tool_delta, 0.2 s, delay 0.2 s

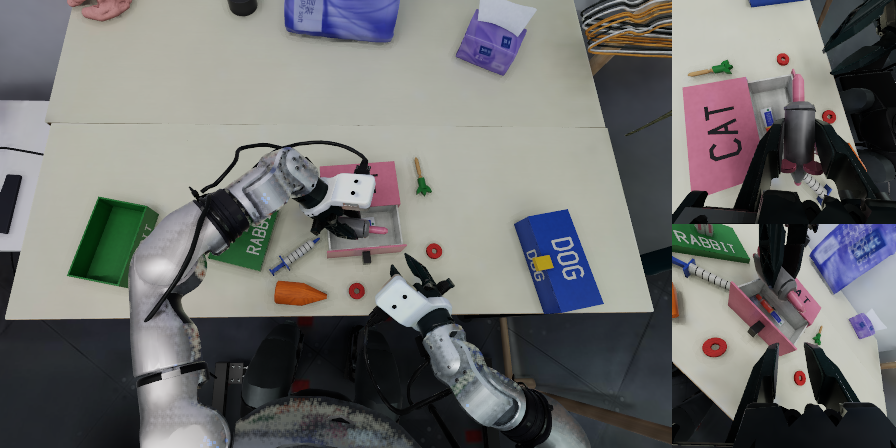R 127 590 99, -25 54 81, 64 -53 55, 27. L 50 590 163, 62 74 -27, -20 -18 -96, 30. Camera 691, 3 96 27, 100 -3 0

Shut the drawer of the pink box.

R500472509494499537501 L508493513511489493470
